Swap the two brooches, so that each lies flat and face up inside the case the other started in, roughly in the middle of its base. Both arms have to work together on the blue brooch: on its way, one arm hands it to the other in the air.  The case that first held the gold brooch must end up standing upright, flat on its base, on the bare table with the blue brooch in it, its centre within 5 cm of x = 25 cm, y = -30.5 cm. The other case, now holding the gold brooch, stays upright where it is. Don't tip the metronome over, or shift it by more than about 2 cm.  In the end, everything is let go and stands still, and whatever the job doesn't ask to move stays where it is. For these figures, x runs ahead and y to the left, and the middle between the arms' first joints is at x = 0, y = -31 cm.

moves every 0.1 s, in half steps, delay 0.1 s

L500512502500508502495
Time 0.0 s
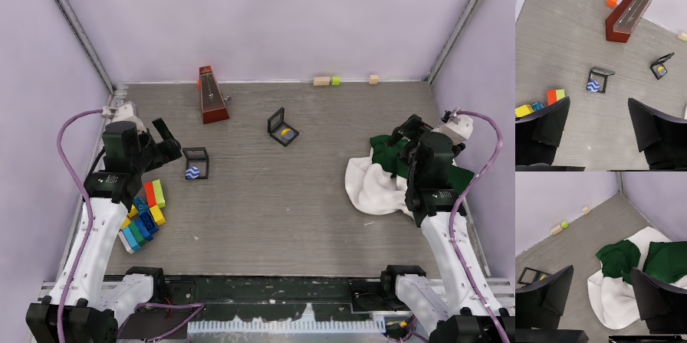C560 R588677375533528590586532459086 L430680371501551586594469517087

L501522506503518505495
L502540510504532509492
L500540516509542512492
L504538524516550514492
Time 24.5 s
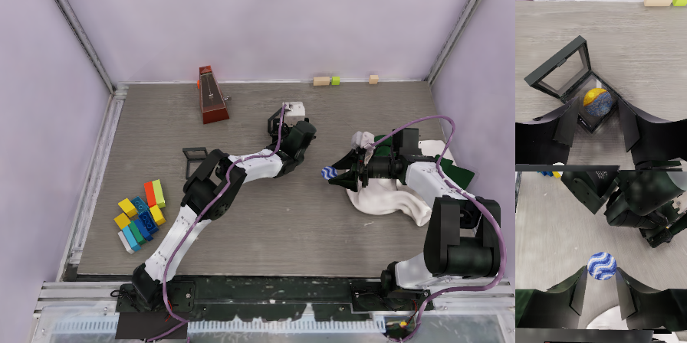C560 R540704365406527521523502597042 L514731421499536593600500500057

L502494501
L502494500
L502494500
L502494500
L502496500
L502496500
L502494500
L502494500
L502496500
L502496500
L502496500
L502496500
L502496500
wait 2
L502500500
L500502500
hold
L500504500
L500504500500500498495
L500504500500500500495
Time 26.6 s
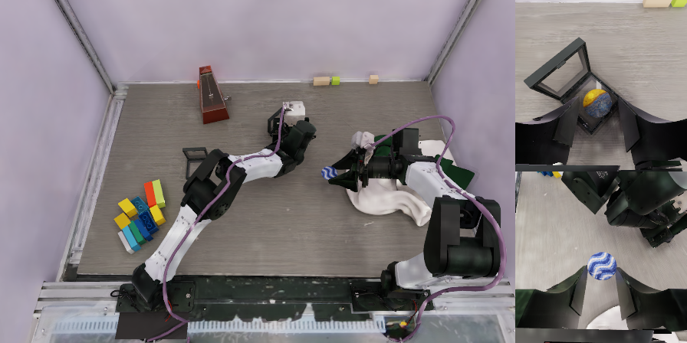C560 R540704365406527521523502597042 L515730421500536593600501500057

L500504500500500498492
L500504500500500500492
L500504500500500500492
L500506498500500500492
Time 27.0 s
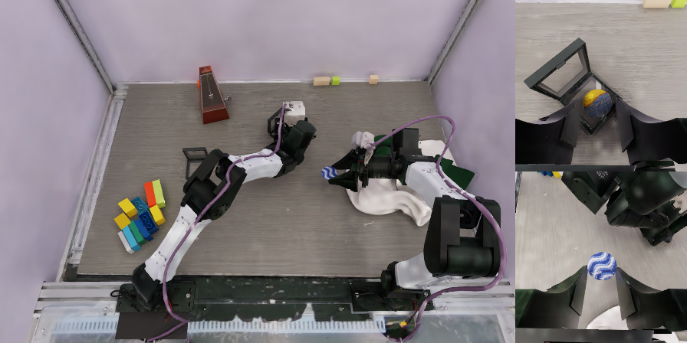C560 R540704365406527521523502597042 L515730421500536593600500500047

L500506498500500500492
L500506498500500500492
L498508499498500500492
L497508497498500500495
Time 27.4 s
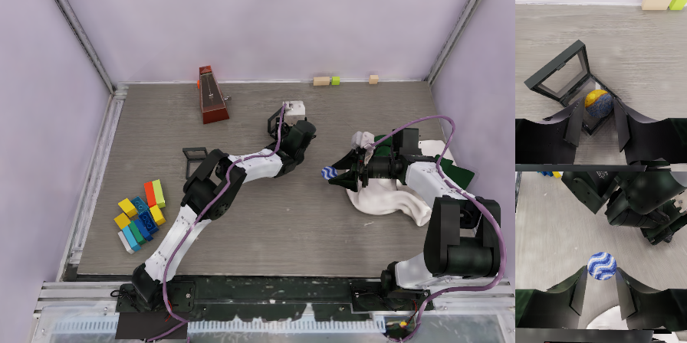C560 R540704365406527521523502597042 L515730421500535594600500500043

L497508497498500500495
L497502497499500502506
L497494497
L499470488
L498446478
L478434446498502500500
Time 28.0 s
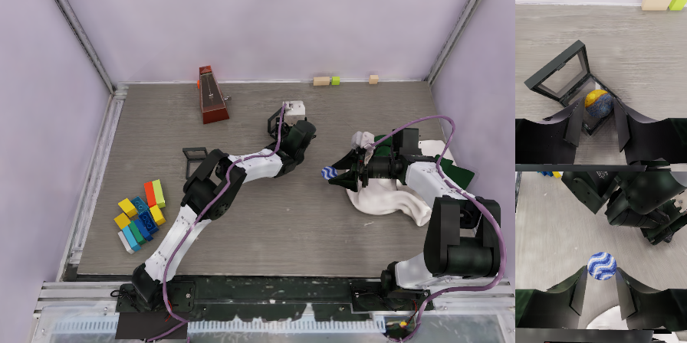C560 R540704365406527521523502597042 L515730421500535594600500500043

L458418416500504500500
L433420391501508498500
L429422392506512492500
L424436397510514489500
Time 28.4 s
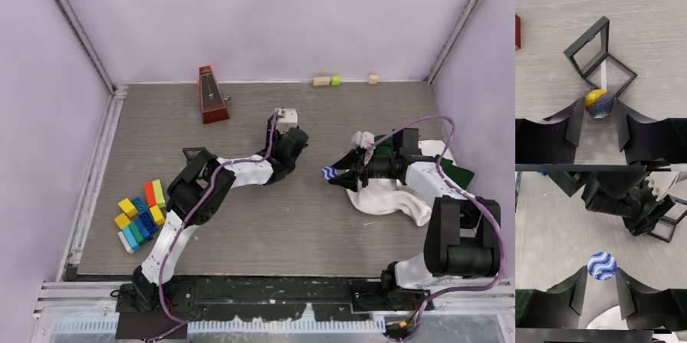C560 R540704365406527521523502597042 L505727408500540592600505498043

L423454400510516489500
L423460400510518491500
L423462402510518491500
L418458412512520491500
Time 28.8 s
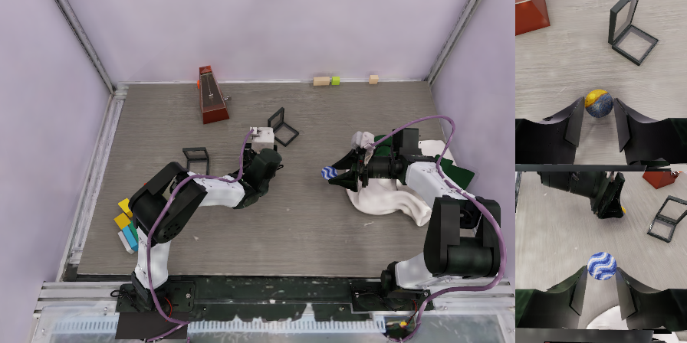C560 R540704365406527521523502597042 L490725390506541591600503492043

L412458421512520491500
L396464454510522491500
L381470485509522494500
L374476516509526496500
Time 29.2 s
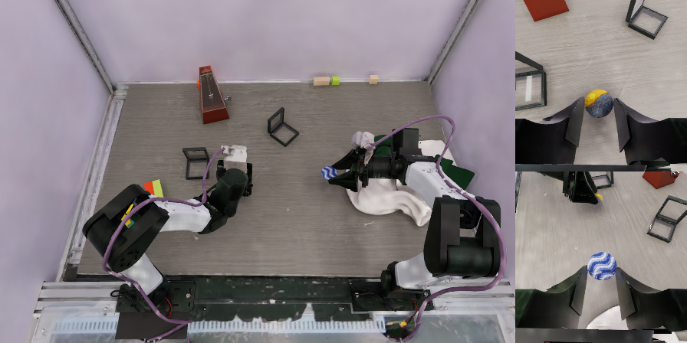C560 R540704365406527521523502597042 L473723377514539591599500485043

L379484527508532498500
L398486528506536499500
L411486525508540498500
L444484514508540500500
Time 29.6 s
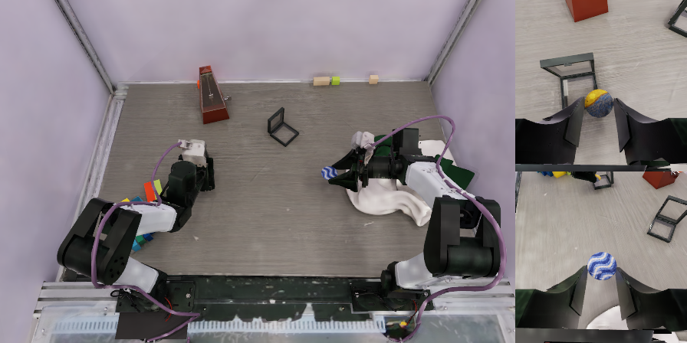C560 R540704365406527521523502597042 L448723382516539591599498483043

L465484509508538500500
L498486500509532502500
L512486499506526500500
L516488498506518500500
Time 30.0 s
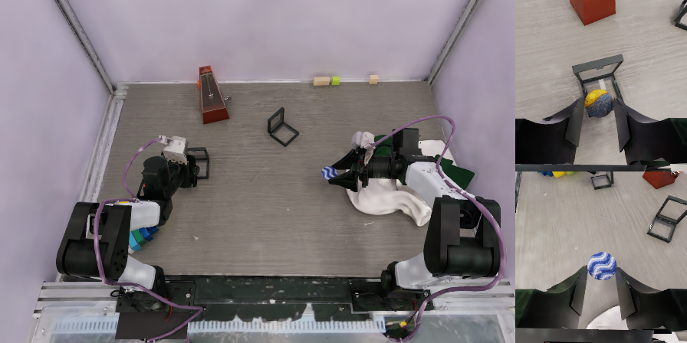C560 R540704365406527521523502597042 L440722384526538589596497473043

L512490499506512500500
L504490501505508503500
L502490501505506503500
L500492502
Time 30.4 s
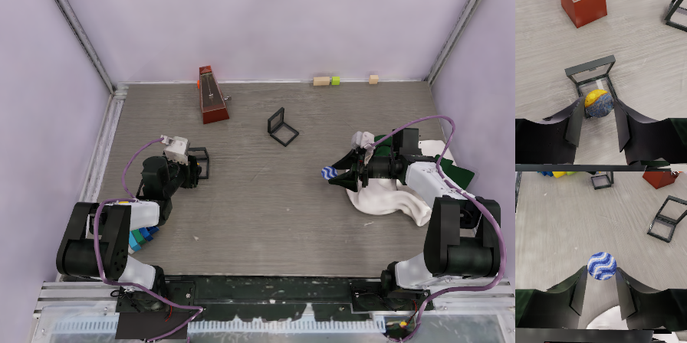C560 R540704365406527521523502597042 L441722383531537588595497468043

L500492502
L499492502
L499492502
L499494502
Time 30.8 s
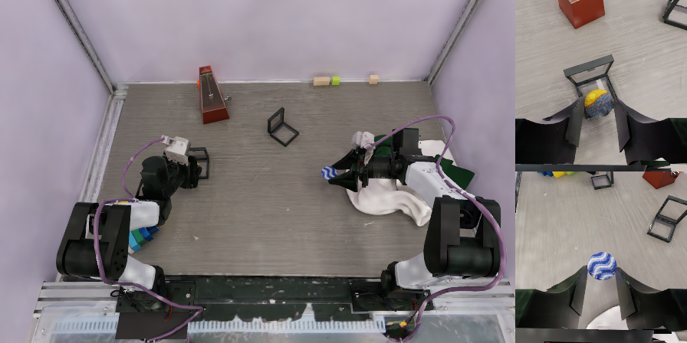C560 R540704365406527521523502597042 L441722383532537587594498466043

L500494502
L500494502
L500494502
L500494502
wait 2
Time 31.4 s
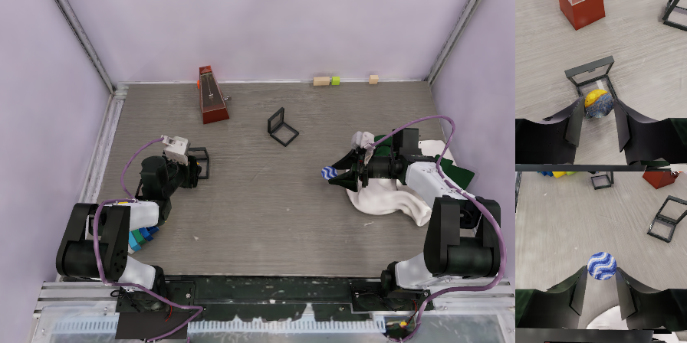C560 R540704365406527521523502597042 L441721383532536587594498466043

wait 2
L503512512
L505522521
L505522521
L506530523
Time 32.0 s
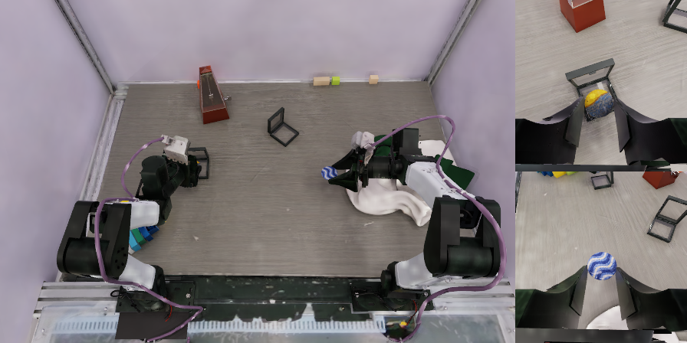C560 R540704365406527521523502597042 L441722385532536588594498466043

L506524523
L507522527
L506522523
L506522515
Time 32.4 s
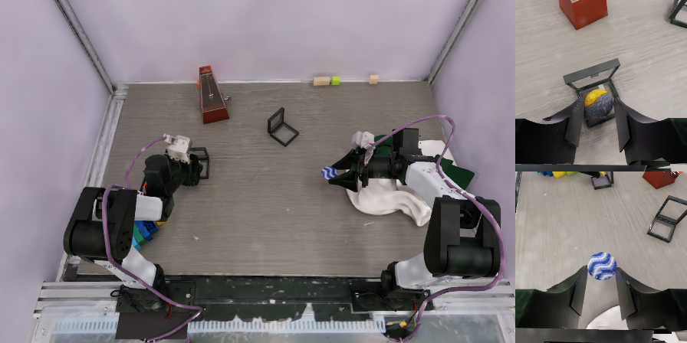C560 R540704365406527521523502597042 L441725387532536588594498466043

L507522511
L506520507
L507522504
L507522502
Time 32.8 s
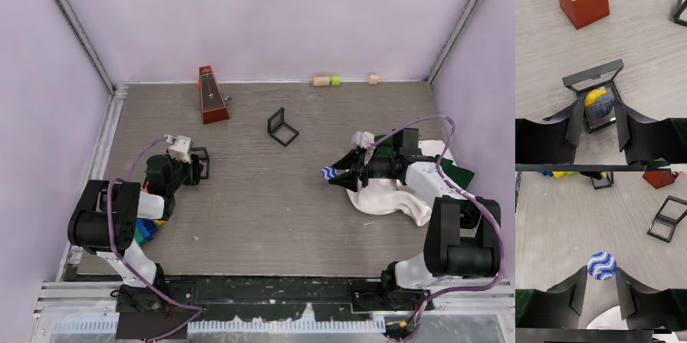C560 R540704365406527521523502597042 L441727389532535588594499467043

L506522500
L506522499
L505520497
L507520496
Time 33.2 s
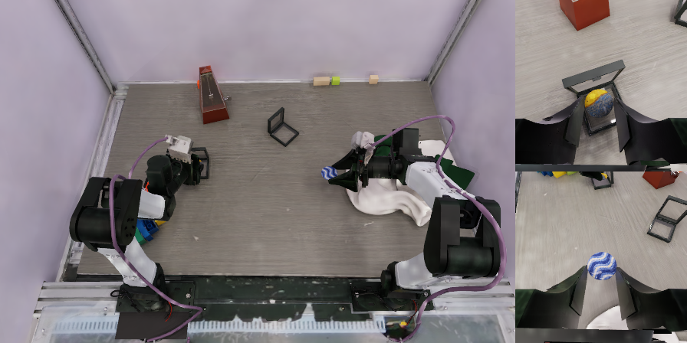C560 R540704365406527521523502597042 L441727390532534589594499467043

L505522495
L505524495494500500500
L505520495494500500500
L505512495
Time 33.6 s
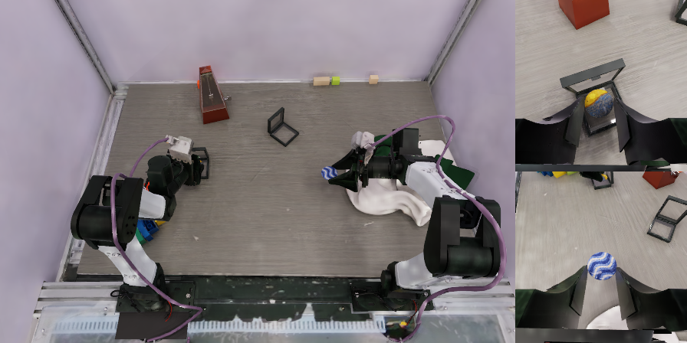C560 R540704365406527521523502597042 L442729389532535588594499466043

L503504497
hold
hold
hold
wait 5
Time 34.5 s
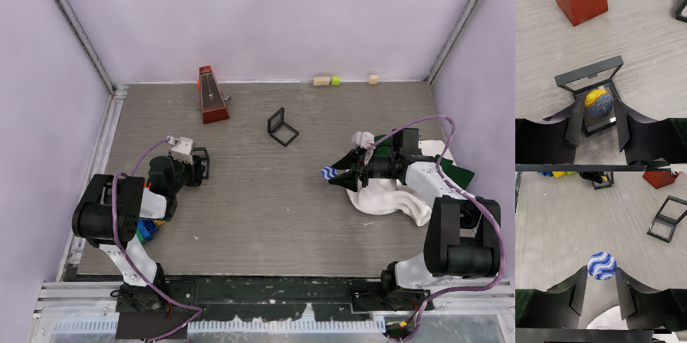C560 R540704365406527521523502597042 L442729389532536588594498466043

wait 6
L500502498500500500514
L500502498500500500508
L500502498500500500506
hold
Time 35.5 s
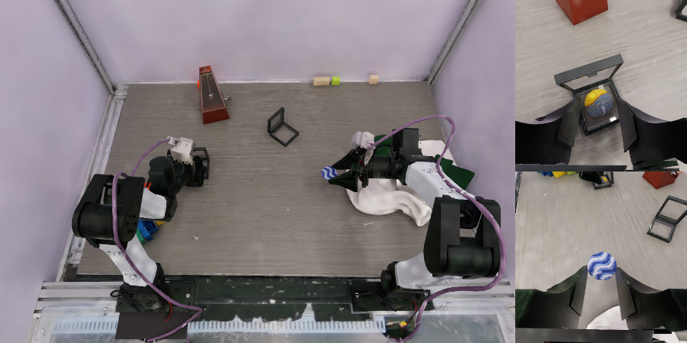C560 R540704365406527521523502597042 L442730389532536588594498466053

hold
hold
hold
L500492502
L500484502
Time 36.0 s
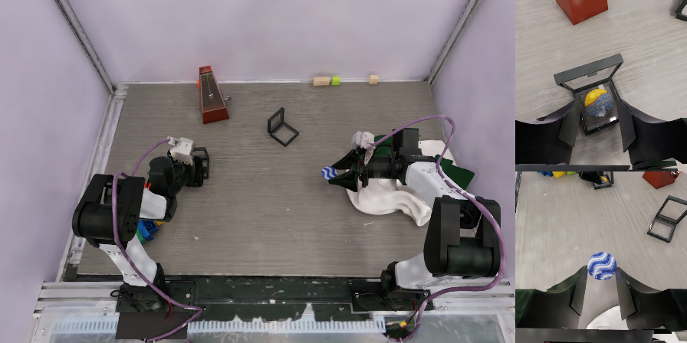C560 R540704365406527521523502597042 L442730389532536588594498466052

L500476500
L500468500
L496460493
L494456483
L523446467500506502500
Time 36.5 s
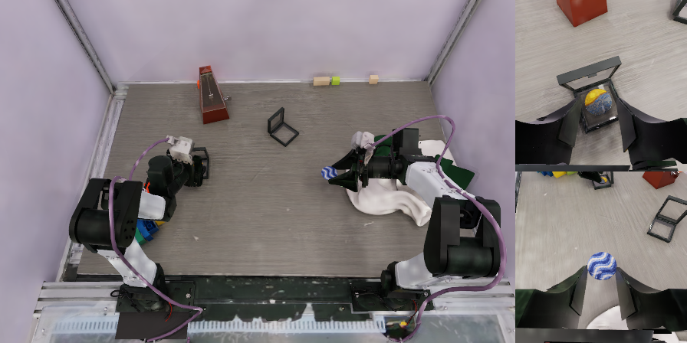C560 R540704365406527521523502597042 L442727388532536588594498466052

L554440451497512503500
L594444449493518506500
L622454451489522507500
L626470474486522510500
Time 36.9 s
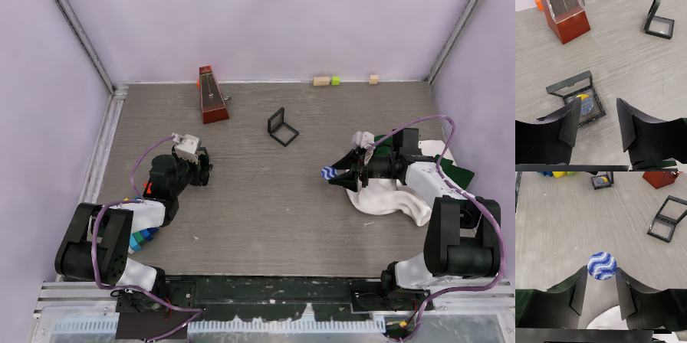C560 R540704365406527521523502597042 L453716383539532586591500458052

L622468500486518512500
L605462548492514510500
L596470579492512510500
L580482604490510511500
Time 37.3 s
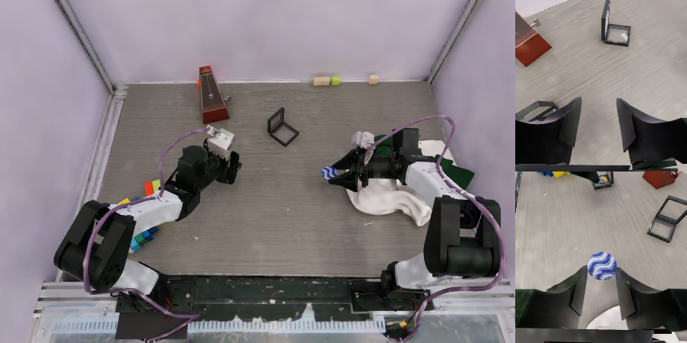C560 R540704365406527521523502597042 L475710383550536579584502445052

L574484611490512511500
L572476614492514510500
L576472613494518510500
L576474603494520510500
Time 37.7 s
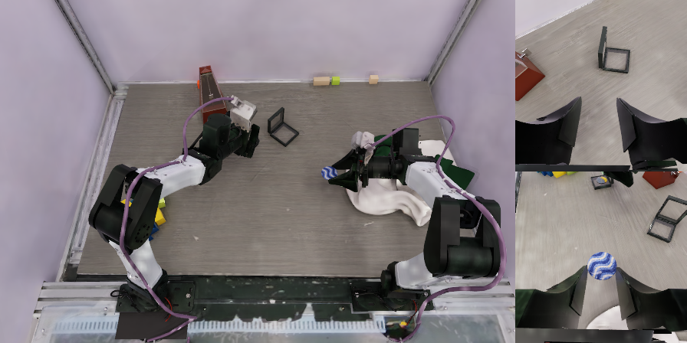C560 R540704365406527521523502597042 L487707403552539576582502443052

L571482591495520512500
L554490567493518512500
L543494547492516510500
L525498518494514508500
